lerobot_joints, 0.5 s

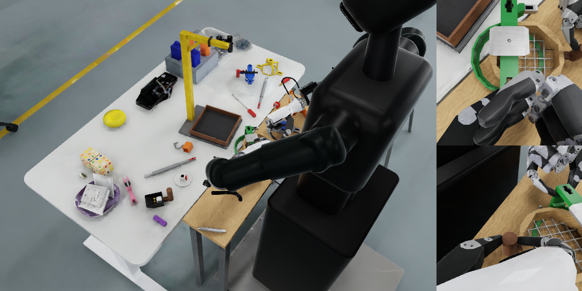R joints 37 -27 -6 68 -78 -21 30, 252 -69 49, -47 74 -49, 84 54 2, 17, tips -15 125 191, -16 170 200, -26 128 150, -48 134 143, -69 139 137. L joints -51 24 16 -67 -143 44 28, 278 48 53, 37 -34 -87, -67 -75 0, 21, tips 57 134 191, 60 178 201, 60 135 146, 80 139 136, 101 145 128. Camera -145 775 1143, 40 -48 -78, -77 -64 0
{"right_j1.pos": 37.0, "right_j2.pos": -27.4, "right_j3.pos": -6.2, "right_j4.pos": 68.3, "right_j5.pos": -77.9, "right_j6.pos": -20.6, "right_j7.pos": 29.8, "right_grip.pos": 17, "right_thumb_x.pos": -14.6, "right_thumb_y.pos": 125.1, "right_thumb_z.pos": 190.6, "right_index_x.pos": -16.3, "right_index_y.pos": 170.0, "right_index_z.pos": 199.8, "right_middle_x.pos": -26.3, "right_middle_y.pos": 127.5, "right_middle_z.pos": 149.7, "right_ring_x.pos": -47.7, "right_ring_y.pos": 133.9, "right_ring_z.pos": 143.5, "right_little_x.pos": -68.8, "right_little_y.pos": 139.3, "right_little_z.pos": 137.3, "left_j1.pos": -51.4, "left_j2.pos": 24.3, "left_j3.pos": 15.8, "left_j4.pos": -66.7, "left_j5.pos": -143.1, "left_j6.pos": 44.4, "left_j7.pos": 28.0, "left_grip.pos": 22, "left_thumb_x.pos": 57.1, "left_thumb_y.pos": 134.1, "left_thumb_z.pos": 191.1, "left_index_x.pos": 60.1, "left_index_y.pos": 178.4, "left_index_z.pos": 200.6, "left_middle_x.pos": 59.8, "left_middle_y.pos": 135.4, "left_middle_z.pos": 146.1, "left_ring_x.pos": 79.7, "left_ring_y.pos": 139.3, "left_ring_z.pos": 136.2, "left_little_x.pos": 100.6, "left_little_y.pos": 144.6, "left_little_z.pos": 128.3}

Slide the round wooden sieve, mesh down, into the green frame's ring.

{"right_j1.pos": 36.3, "right_j2.pos": -26.2, "right_j3.pos": -3.3, "right_j4.pos": 67.3, "right_j5.pos": -79.7, "right_j6.pos": -18.6, "right_j7.pos": 28.9, "right_grip.pos": 0, "right_thumb_x.pos": -14.6, "right_thumb_y.pos": 124.8, "right_thumb_z.pos": 190.6, "right_index_x.pos": -16.4, "right_index_y.pos": 169.6, "right_index_z.pos": 199.7, "right_middle_x.pos": -26.3, "right_middle_y.pos": 127.5, "right_middle_z.pos": 149.7, "right_ring_x.pos": -47.7, "right_ring_y.pos": 133.9, "right_ring_z.pos": 143.5, "right_little_x.pos": -68.8, "right_little_y.pos": 139.3, "right_little_z.pos": 137.3, "left_j1.pos": -51.4, "left_j2.pos": 24.3, "left_j3.pos": 15.8, "left_j4.pos": -66.7, "left_j5.pos": -143.0, "left_j6.pos": 44.3, "left_j7.pos": 28.0, "left_grip.pos": 0, "left_thumb_x.pos": 57.2, "left_thumb_y.pos": 134.1, "left_thumb_z.pos": 191.1, "left_index_x.pos": 60.1, "left_index_y.pos": 178.4, "left_index_z.pos": 200.6, "left_middle_x.pos": 59.8, "left_middle_y.pos": 135.4, "left_middle_z.pos": 146.1, "left_ring_x.pos": 79.7, "left_ring_y.pos": 139.3, "left_ring_z.pos": 136.2, "left_little_x.pos": 100.6, "left_little_y.pos": 144.6, "left_little_z.pos": 128.3}
